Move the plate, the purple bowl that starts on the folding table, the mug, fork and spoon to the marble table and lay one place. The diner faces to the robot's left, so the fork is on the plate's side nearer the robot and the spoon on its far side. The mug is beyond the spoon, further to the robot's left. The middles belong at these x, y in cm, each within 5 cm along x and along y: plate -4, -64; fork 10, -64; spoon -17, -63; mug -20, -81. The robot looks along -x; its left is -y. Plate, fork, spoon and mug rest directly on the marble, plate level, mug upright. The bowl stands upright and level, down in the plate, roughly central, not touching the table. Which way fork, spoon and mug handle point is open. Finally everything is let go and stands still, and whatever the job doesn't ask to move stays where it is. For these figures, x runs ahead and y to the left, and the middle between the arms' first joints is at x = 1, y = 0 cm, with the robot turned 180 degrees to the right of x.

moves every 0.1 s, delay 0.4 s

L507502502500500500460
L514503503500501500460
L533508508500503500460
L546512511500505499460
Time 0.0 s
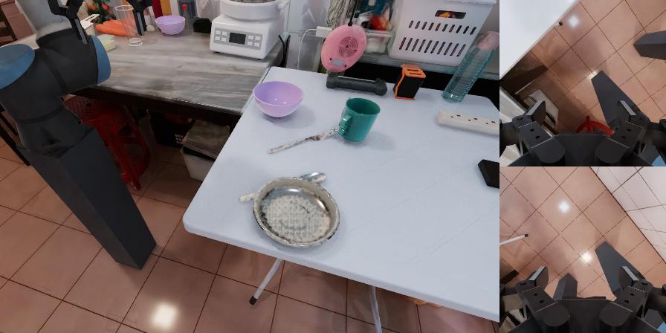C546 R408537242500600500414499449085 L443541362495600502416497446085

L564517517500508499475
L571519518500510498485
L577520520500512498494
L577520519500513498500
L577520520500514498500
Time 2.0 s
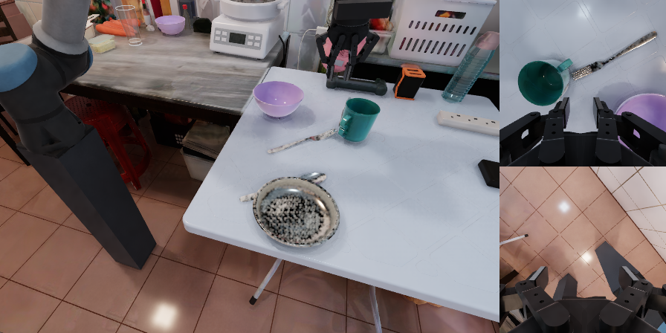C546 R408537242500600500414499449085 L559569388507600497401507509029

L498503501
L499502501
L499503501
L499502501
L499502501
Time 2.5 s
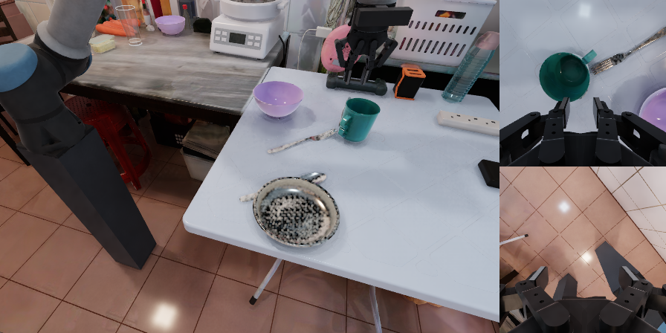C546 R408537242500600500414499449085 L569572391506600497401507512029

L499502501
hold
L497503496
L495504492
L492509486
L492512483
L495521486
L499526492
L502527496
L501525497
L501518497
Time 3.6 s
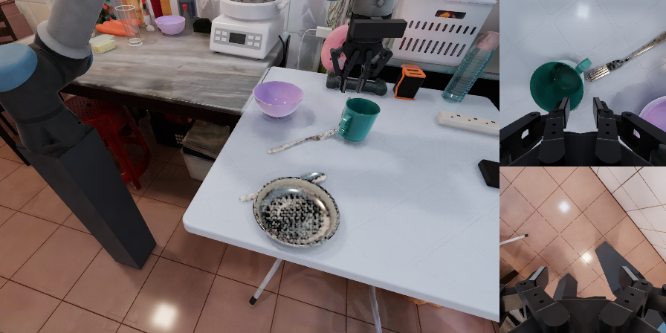C546 R408537242500600500414499449085 L566577387505600497401506511029

L500514497
L501509497
L500507497
L500504498500500500470
L500502498500500499470
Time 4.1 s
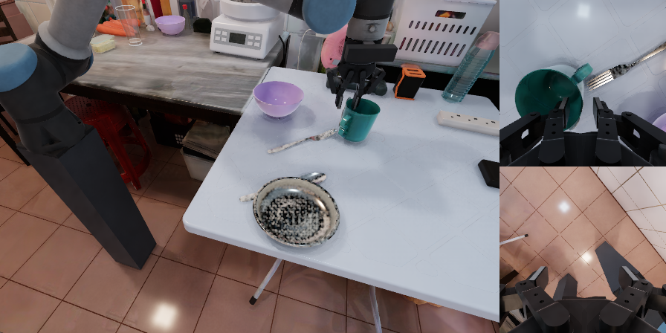C546 R408537242500600500414499449085 L567587386506600497401506511029

L500501498500500500471
L500500498500500500486
L500499498500500500494
L501499498500500499494
L501499498500501500494
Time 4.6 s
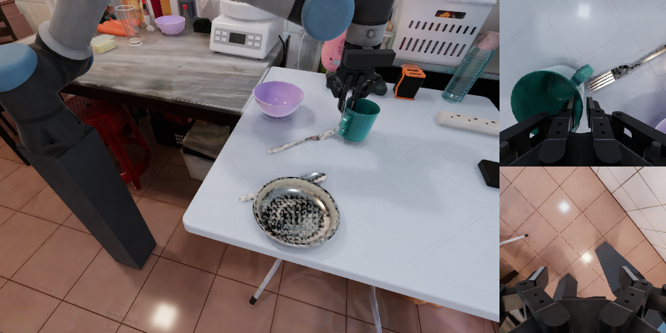C546 R408537242500600500414499449085 L567589386506600497401506511010

hold
hold
hold
hold
L500495500
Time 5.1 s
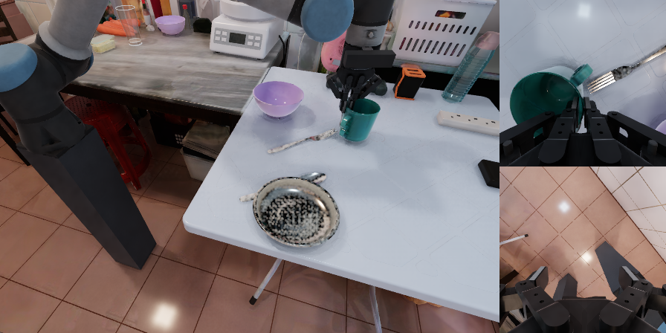C546 R408537242500600500414499449085 L567589385506600497401506512006

L500491500
L500480500
L501471500
L501467500
L501468500
L501479500
L501488500
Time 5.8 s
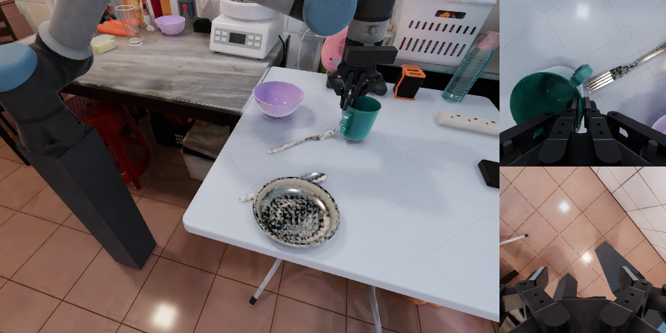C546 R408537242500600500414499449085 L566586385505600497401506512006

L501496500
L501496500
L500496500
L500496500
L500497500
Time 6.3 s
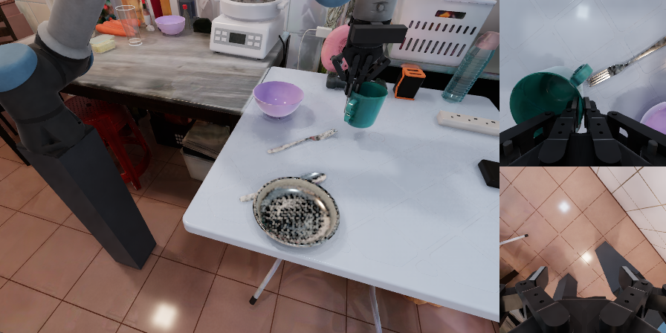C546 R408537242500600500414499449085 L567577385505600497401506512006

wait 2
L499492501
L498486502500499499494
L486478514500496500494
L474474526500493500494
L457477543500489501494
L449483550500486500494
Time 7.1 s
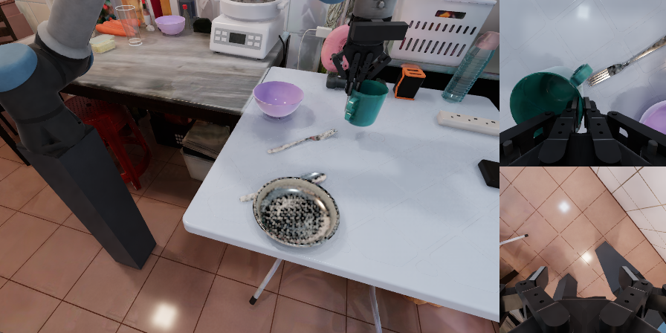C546 R408537242500600500414499449085 L566576385506600497401506512006

L443493556500482501494
L443497557500480500494
L442501558500478501494
L442502558500477501494
L442502557500476501494
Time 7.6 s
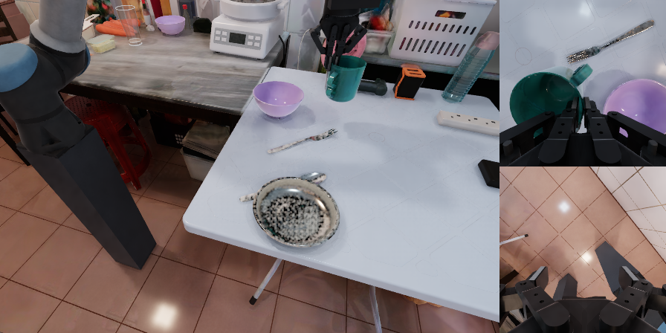C546 R408537242500600500414499449085 L551566400506600498400506498006

L442502557501475501494
L441502557501475501494
L441503557500474501494
L441503557500474501494
L442503557500474501494
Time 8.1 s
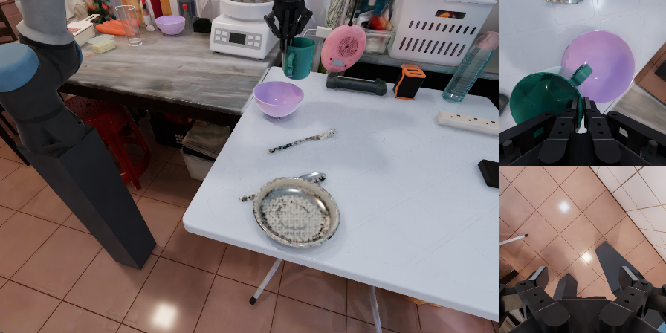C546 R408537242500600500414499449085 L526565425506600500407506464006

L442503557500475501494
L441503556499475501494
L441503556499477501494
L441503556499478501494
L441507556500480501494
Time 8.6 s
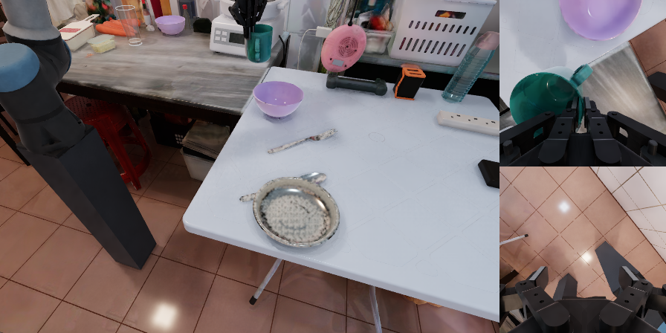C546 R408537242500600500414499449085 L503566447504600503425505434006

L441510555500480501494
L443520552500483501494
L445528551499485501494
L457540539499491501494
L469546528499495501494
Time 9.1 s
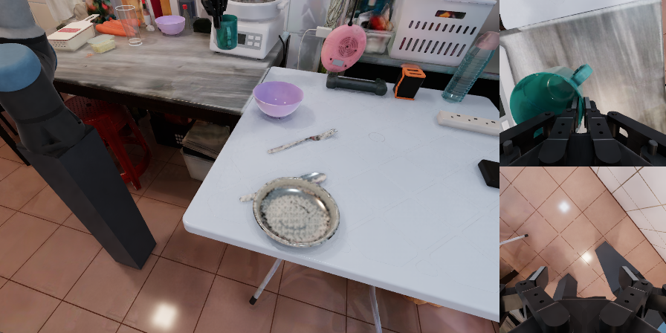C546 R408537242500600500414499449085 L475567475503600503456504410006

L484543512
L491535506
L496524501
L497519501
L497513500
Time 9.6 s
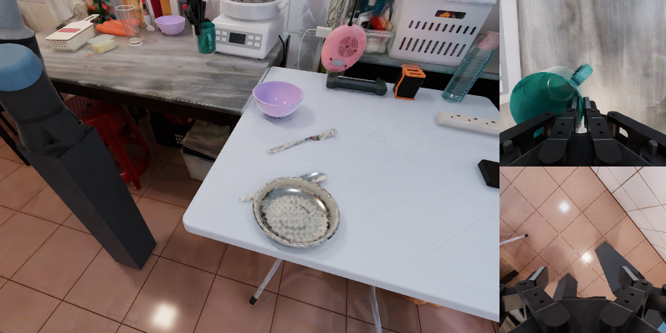C546 R408537242500600500414499449085 L457580493502600503471504404006

L497511500
L497507499499500501519
L497506500499500501519
L497505499500500501519
L497505500500499500509
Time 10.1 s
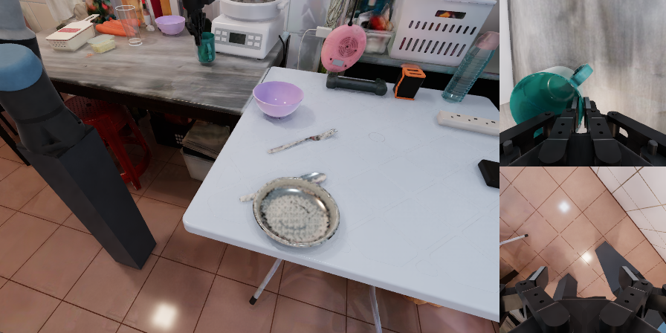C546 R408537242500600500414499449085 L456588494502600503471504404006

L498504500
L498502500
L499502500
hold
hold
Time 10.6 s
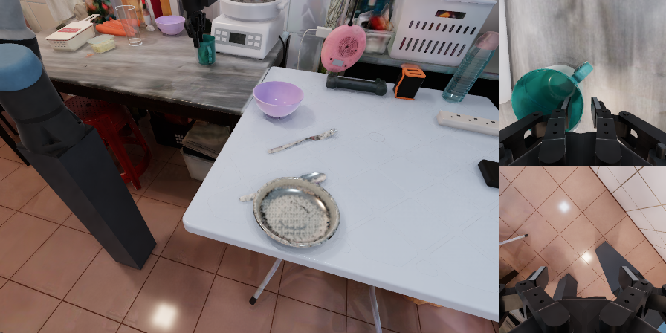C546 R408537242500600500414499449085 L455589494502600503471504404025

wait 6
L500493500
L500486499
L500467496
L501453492
L506448476499496500500
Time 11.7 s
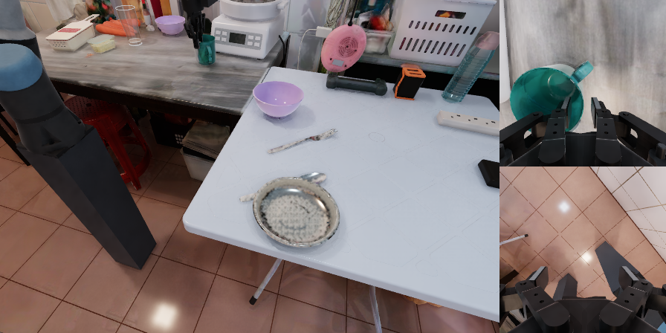C546 R408537242500600500414499449085 L455589494502600503472503404025

L511454461498493501500
L516470440496487501500
L519482429495484501500
L520497420494480500500
L520503420493479500500
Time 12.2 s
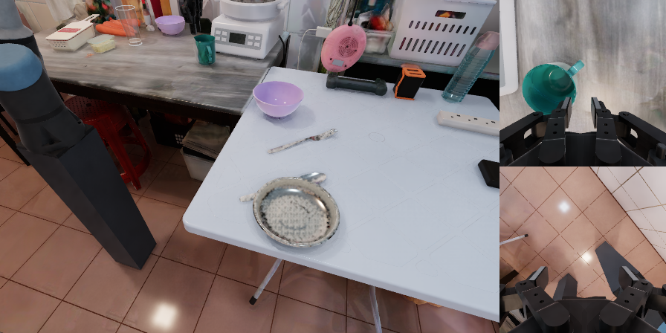C546 R408537242500600500414499449085 L455574489500600502474502403025

L520507419493477499500
L520507420492475499500
L520508420492473498500
L519508420491473498500
L519508420491472497500
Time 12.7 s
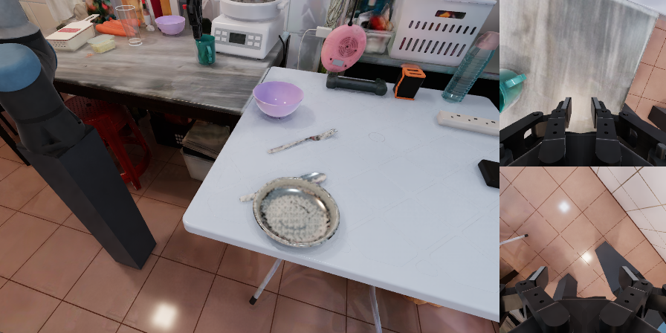C546 R408537242500600500414499449085 L462570460499600494499494400025

L519507420491471496500
L520508420491470495500
L520508420492470494500
L519508420492471494500
L519508420493471493500
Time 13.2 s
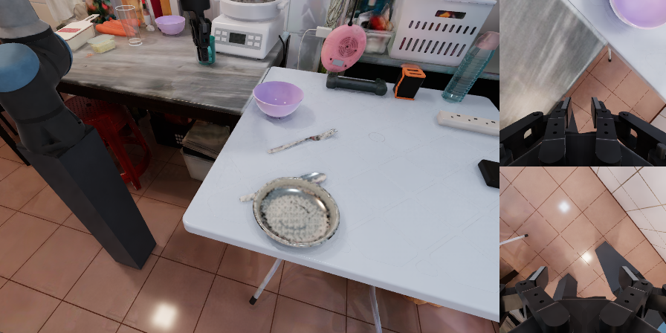C546 R408537242500600500414499449085 L471574421508598481543480412025

L519508420494472493500
L519508421495472492500
L519508421496473492500
L518509421496473492500
L518510421497475493500
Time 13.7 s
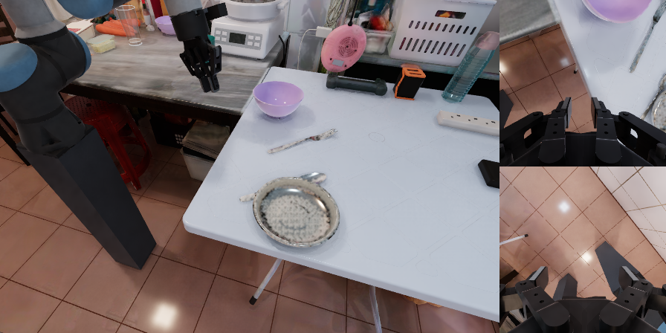C546 R408537242500600500414499449085 L479578389525594478573466441025

L518510421498477493500
L519510421499480493500
L519509421499481493500
L517507428499485495500
L515506435499488496500
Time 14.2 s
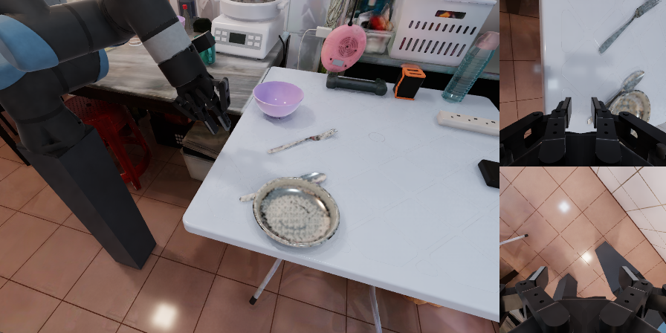C546 R408537242500600500414499449085 L488583351546588488586453482025

L510504454500493498500
L507503467500496499500
L503500485
L501499492
L500499497
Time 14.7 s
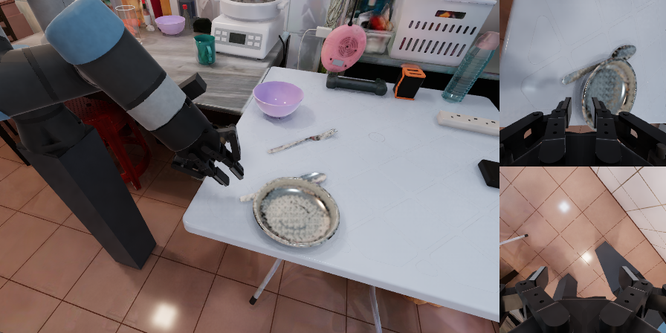C546 R408537242500600500414499449085 L496586320555584500584445504025

L500499497
L500499497
L500498498
L500499498
hold
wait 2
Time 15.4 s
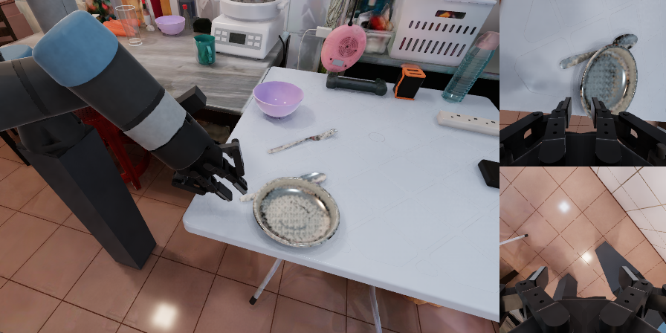C546 R408537242500600500414499449085 L497587314555584502583445506025

hold
L502504499
L504508499
L510519499
L514527500
L516529500
L515525501
L512517502
L509512502
L505507502
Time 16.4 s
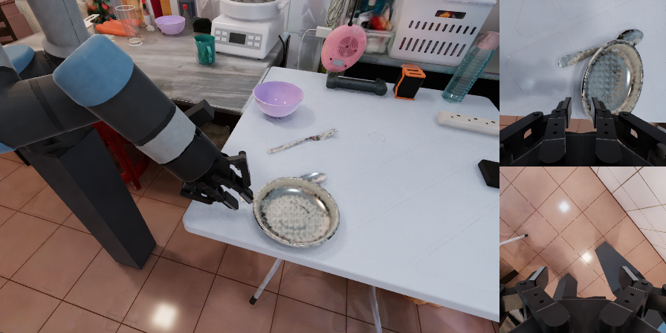C546 R408537242500600500414499449085 L500594313555583502583445506025

L503505501
L502503502500500500475
L501502501500500500475
L501502502500500500475
L500502502500500500490
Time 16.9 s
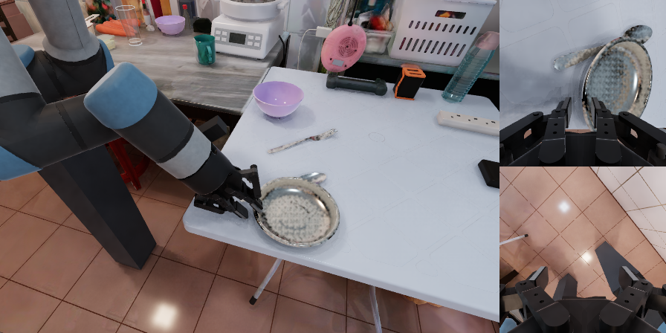C546 R408537242500600500414499449085 L504600313555583502583445506025

L500502502500500500492
L500502501500500500492
L500502501500500500492
L500502501
L499502502
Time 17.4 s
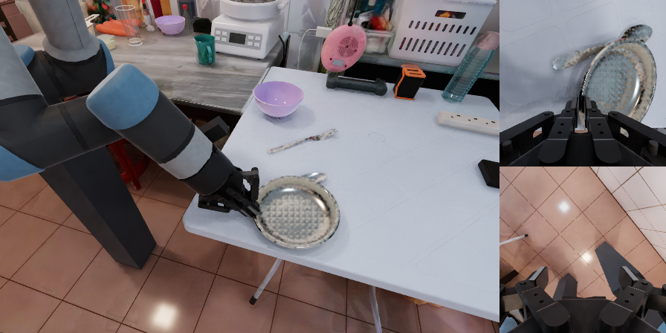C546 R408537242500600500414499449085 L505600313556583501583444506008

L499502502
L499501502
L500497501
L500492501
L500481501
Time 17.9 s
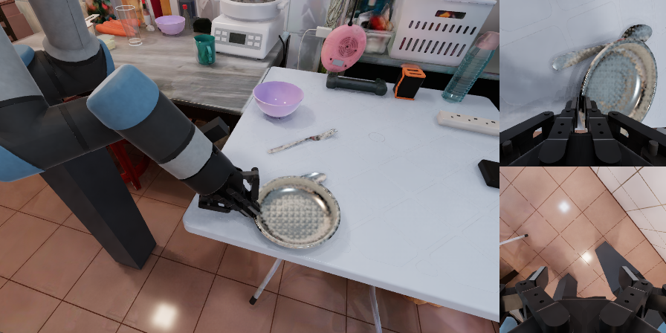C546 R408537242500600500414499449085 L505600313556583501583444506008

L500472501
L501468500
L501469499
L501480499
L501489499
L501496499
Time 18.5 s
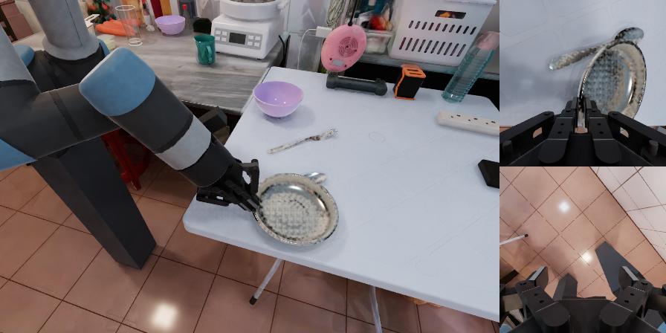C546 R408537242500600500414499449085 L505594313555583502583445505007

L501496499
L501497499
L501497499
L500498500
hold
hold
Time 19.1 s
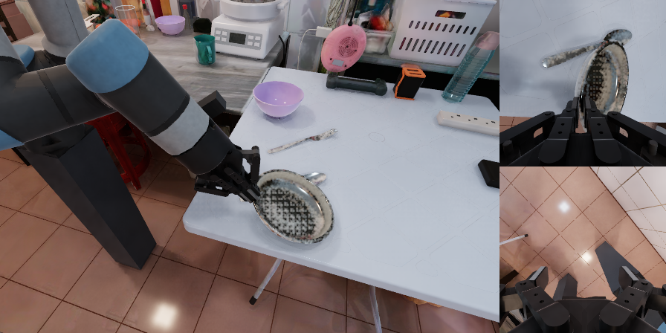C546 R408537242500600500414499449085 L505589313555583501583445506006

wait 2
L500494502
L500487504
L498477520
L497472534
L495475557
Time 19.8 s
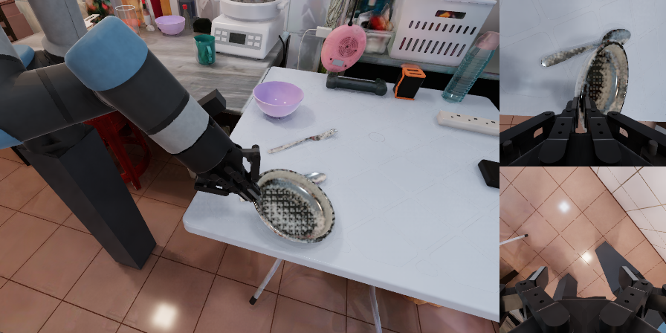C546 R408537242500600500414499449085 L505588313556583501583445506006

L494481569
L492489579501500499494
L492492579
L492496579
L493497579
